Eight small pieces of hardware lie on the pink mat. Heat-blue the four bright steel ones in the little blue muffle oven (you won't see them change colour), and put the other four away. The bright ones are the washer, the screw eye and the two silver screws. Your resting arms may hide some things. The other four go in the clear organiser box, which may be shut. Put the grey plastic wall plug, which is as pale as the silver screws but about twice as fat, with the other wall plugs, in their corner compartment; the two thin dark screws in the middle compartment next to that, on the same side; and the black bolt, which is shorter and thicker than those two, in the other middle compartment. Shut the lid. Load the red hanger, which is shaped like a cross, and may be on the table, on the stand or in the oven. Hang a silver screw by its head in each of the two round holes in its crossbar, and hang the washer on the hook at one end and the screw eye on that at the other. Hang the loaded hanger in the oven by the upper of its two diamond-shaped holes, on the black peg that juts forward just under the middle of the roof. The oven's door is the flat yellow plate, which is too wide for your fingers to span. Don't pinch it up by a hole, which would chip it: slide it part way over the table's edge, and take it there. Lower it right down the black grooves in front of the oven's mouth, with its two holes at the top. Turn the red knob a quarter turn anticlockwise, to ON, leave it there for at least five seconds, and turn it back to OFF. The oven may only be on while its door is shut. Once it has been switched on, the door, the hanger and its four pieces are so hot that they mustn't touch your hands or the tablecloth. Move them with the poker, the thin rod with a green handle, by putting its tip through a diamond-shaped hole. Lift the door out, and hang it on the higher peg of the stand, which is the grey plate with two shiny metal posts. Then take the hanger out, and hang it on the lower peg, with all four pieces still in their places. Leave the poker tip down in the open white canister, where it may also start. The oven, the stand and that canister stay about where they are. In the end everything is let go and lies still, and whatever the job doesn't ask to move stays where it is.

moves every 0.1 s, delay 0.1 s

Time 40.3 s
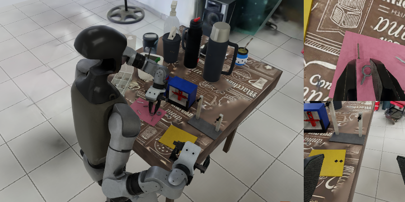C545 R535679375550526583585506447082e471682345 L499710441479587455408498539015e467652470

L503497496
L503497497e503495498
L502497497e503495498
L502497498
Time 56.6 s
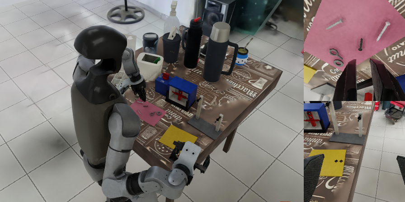C545 R535679375550526583585506447082e471682345 L491709460531593483500518598015e440649480

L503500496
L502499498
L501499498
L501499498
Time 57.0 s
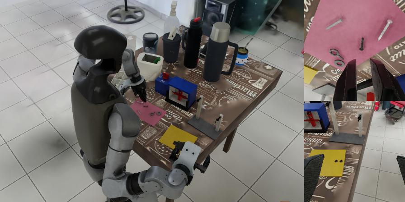C545 R535679375550526583585506447082e471682345 L491709460532593484502517599015e440650480

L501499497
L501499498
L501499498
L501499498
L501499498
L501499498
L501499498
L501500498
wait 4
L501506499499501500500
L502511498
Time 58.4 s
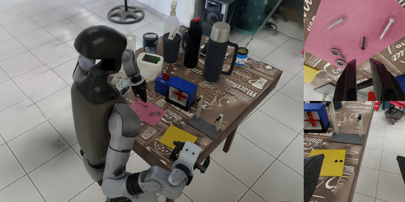C545 R535679375550526583585506447082e471682345 L491709459532593483502517598015e440650480

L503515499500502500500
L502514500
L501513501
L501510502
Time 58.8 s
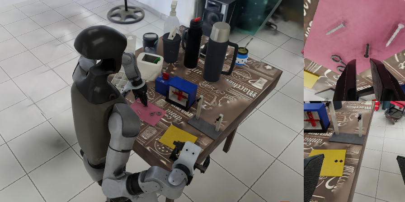C545 R535679375550526583585506447082e471682345 L492713458532593481504518598015e442653480

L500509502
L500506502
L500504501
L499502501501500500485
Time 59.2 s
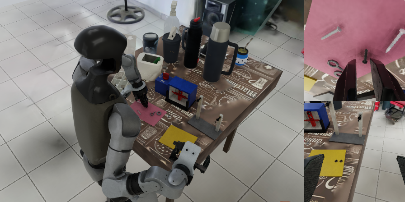C545 R535679375550526583585506447082e471682345 L493716458532593481505518598015e442654479

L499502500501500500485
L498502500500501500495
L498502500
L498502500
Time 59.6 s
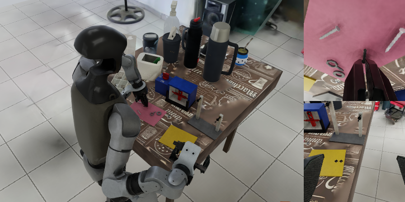C545 R535679375550526583585506447082e471682345 L493716458533593482505518598002e442654479

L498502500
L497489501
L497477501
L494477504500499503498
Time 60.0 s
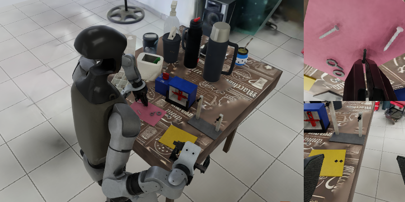C545 R535679375550526583585506447082e471682345 L493714459533593482505517598002e442654479

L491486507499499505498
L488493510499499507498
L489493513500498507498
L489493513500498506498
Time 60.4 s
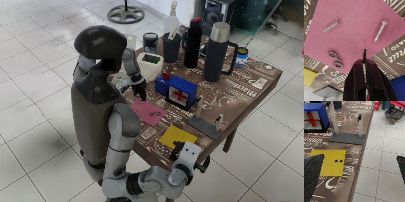C545 R535679375550526583585506447082e471682345 L490709462529594483503517598002e441649480

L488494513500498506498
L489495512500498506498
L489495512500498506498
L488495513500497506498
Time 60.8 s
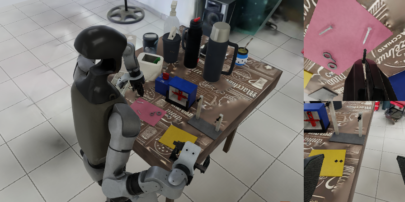C545 R535679375550526583585506447082e471682345 L487706465523596483501517599002e440647480

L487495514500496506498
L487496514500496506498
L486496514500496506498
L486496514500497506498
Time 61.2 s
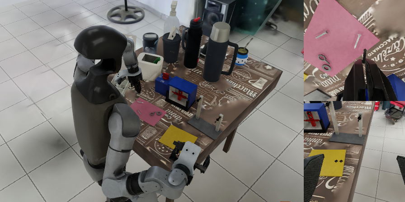C545 R535679375550526583585506447082e471682345 L484705469518597483496518598002e440645480

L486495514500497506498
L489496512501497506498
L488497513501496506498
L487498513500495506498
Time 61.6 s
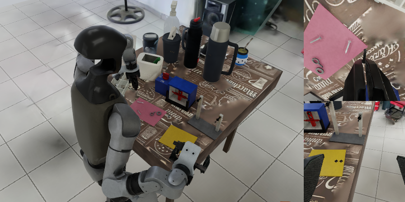C545 R535679375550526583585506447082e471682345 L480703473512598484491517598002e439644480

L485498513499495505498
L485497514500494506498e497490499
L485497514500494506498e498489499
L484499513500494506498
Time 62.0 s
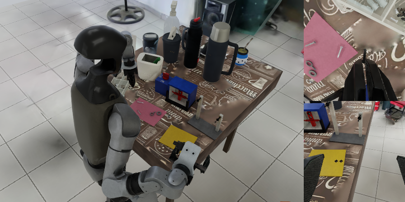C545 R535679375550526583585506447082e471682345 L476702477508598484486517597002e439642480

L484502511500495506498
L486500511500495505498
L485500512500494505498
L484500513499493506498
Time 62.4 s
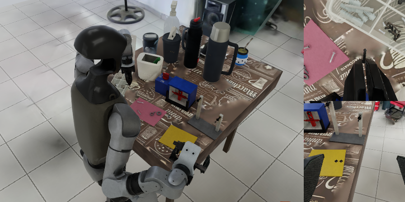C545 R535679375550526583585506447082e471682345 L472702480503598483479517596002e438640479

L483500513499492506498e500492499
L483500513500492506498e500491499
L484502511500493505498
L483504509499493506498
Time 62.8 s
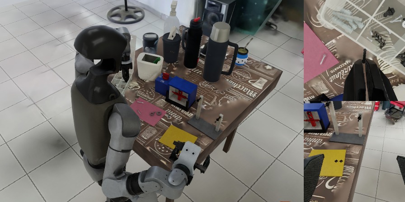C545 R535679375550526583585506447082e471682345 L467702484499598482471517594002e438639479

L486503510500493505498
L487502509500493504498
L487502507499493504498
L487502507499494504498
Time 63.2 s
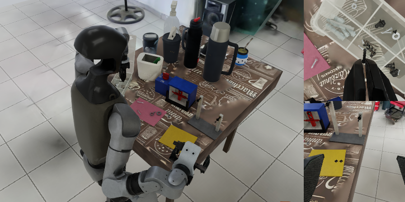C545 R535679375550526583585506447082e471682345 L464702487497598481464517592002e438638479

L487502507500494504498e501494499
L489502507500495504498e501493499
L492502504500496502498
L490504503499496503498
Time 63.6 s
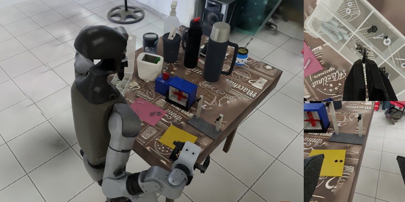C545 R535679375550526583585506447082e471682345 L461703489494598481459515590002e438637479

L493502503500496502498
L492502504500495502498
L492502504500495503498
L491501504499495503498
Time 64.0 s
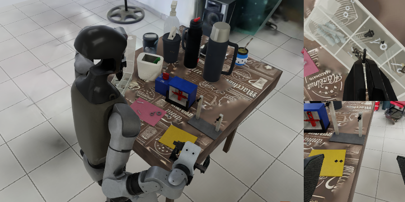C545 R535679375550526583585506447082e471682345 L459703490494598480455515588002e438637479

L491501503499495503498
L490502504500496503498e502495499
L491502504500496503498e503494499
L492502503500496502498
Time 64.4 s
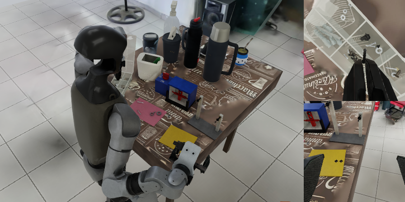C545 R535679375550526583585506447082e471682345 L457703490493598479452515586002e438637479

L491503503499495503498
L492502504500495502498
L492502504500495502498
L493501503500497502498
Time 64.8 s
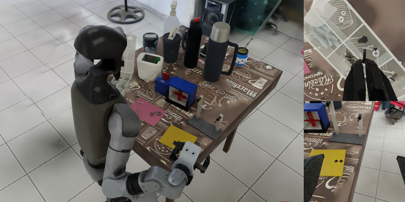C545 R535679375550526583585506447082e471682345 L456704491493597478448515584002e438636479

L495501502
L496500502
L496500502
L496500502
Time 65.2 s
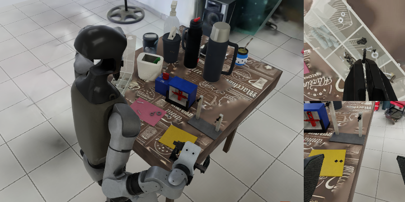C545 R535679375550526583585506447082e471682345 L455704491493597477447515583002e438636479

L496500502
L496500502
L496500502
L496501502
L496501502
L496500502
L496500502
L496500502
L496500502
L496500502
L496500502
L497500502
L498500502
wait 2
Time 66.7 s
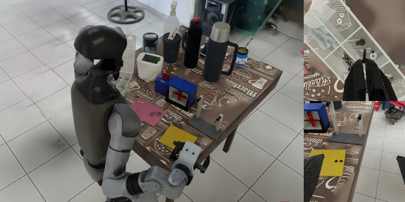C545 R535679375550526583585506447082e471682345 L455704491492597477446515583002e438636479

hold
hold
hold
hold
